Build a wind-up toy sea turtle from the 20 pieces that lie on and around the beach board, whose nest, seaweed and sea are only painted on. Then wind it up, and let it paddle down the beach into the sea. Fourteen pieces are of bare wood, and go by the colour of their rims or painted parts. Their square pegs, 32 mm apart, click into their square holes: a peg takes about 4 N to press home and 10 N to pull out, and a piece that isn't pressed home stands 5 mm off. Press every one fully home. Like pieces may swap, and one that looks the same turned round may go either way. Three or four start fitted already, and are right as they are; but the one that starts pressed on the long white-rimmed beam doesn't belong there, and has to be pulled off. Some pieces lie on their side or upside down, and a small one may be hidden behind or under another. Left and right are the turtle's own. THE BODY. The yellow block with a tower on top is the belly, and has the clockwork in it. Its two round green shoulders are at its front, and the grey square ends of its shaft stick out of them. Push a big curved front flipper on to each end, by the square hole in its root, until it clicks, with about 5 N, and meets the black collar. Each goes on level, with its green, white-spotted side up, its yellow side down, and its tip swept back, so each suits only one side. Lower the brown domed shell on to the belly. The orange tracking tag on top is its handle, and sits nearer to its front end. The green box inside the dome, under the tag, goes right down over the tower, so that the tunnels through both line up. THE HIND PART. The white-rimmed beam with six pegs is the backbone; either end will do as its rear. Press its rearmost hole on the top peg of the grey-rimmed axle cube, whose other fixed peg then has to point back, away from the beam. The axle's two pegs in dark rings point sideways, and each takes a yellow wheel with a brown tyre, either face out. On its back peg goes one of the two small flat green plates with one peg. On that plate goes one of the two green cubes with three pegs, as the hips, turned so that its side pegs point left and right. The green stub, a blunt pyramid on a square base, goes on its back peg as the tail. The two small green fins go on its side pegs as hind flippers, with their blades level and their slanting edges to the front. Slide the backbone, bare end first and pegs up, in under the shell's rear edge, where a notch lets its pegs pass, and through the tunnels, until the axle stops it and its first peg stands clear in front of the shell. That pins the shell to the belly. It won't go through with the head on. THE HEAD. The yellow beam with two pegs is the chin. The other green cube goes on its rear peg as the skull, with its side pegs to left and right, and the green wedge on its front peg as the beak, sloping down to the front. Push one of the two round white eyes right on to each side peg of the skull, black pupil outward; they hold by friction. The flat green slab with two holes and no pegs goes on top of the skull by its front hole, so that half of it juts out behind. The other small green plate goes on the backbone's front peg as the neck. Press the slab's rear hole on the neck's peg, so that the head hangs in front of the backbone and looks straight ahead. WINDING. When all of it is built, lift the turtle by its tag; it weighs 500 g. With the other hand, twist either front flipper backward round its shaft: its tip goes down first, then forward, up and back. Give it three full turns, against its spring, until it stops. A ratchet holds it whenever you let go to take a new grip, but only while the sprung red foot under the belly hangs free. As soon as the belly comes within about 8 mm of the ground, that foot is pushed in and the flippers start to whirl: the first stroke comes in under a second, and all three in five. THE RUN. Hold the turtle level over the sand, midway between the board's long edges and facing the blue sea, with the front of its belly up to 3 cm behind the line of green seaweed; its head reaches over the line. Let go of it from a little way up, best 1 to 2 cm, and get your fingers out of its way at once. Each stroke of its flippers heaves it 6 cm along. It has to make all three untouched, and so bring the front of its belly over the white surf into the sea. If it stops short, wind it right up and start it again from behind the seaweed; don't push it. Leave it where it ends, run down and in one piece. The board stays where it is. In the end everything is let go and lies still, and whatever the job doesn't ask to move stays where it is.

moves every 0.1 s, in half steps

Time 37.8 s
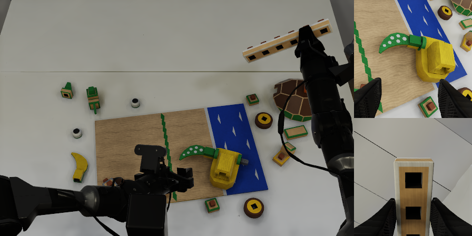C555 R571662421497494600550586506031 L505732377548562562587460472055

R465558560473494518490 L533416490494506462500
R459560556473494518490 L531410488494508462500
R451562553473492518490 L529404488496510462500
R447562551475492517490 L527402486496508462500
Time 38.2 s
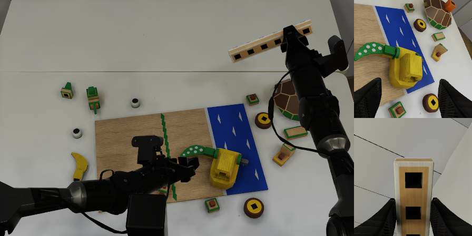C555 R565671430494510599542591494031 L508719376560553560578444472055

R440564545475490517490 L523402485498510462500
R436562542475488515490 L519400483498510462500
R434562538475488515490 L517396481498510462500
R453542525483490511490 L515424485501510474500
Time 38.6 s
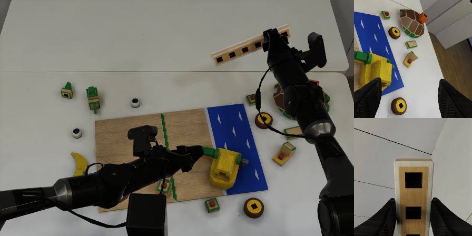C555 R556681437487523596535592483031 L511706375570542558565430472055

R449542521483490513490 L511422483501510476500
R441544521483488513490 L507414482501512474500
R429552524481484515490 L505398478502512468500
R443542517485488511490 L505420480503510474500
